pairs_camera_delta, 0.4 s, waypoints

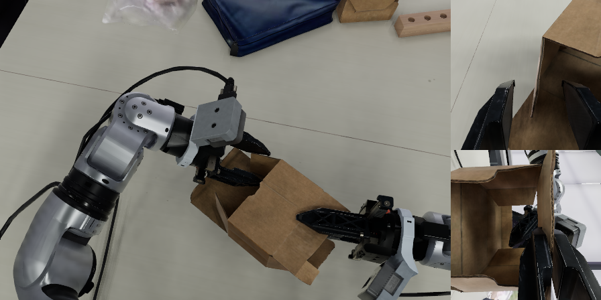R 92 80 515, -98 -16 8, 0 -45 -89, 1. L 45 21 580, 89 33 32, -16 88 -45, 38. Camera 688, 0 -45 -89

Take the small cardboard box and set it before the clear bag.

R: position x=+0 y=+0 z=+0 rotation rx=+0.0 ry=+0.0 rz=+0.1 grip=-1 | L: position x=+5 y=+4 z=+3 rotation rx=-0.4 ry=-0.4 rz=+0.3 grip=-38
